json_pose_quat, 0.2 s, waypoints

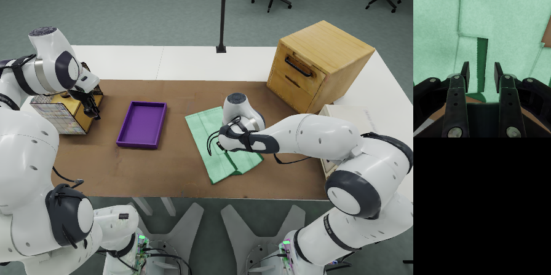R 401 -68 84, 1 0 -100, 52 -86 0, 34. L 395 473 340, 0 0 -100, -92 -38 0, 34. Camera -165 16 1008, 56 2 -83, 3 -100 -1
{"right": {"position": [0.401, -0.068, 0.084], "rotation": [0.000, -0.963, -0.269, -0.003], "gripper": 0.034}, "left": {"position": [0.395, 0.473, 0.340], "rotation": [0.000, -0.832, 0.555, -0.001], "gripper": 0.034}}

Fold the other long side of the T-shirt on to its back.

{"right": {"position": [0.402, -0.068, 0.091], "rotation": [-0.001, -0.963, -0.270, -0.001], "gripper": 0.033}, "left": {"rotation": [-0.001, -0.832, 0.555, -0.001]}}
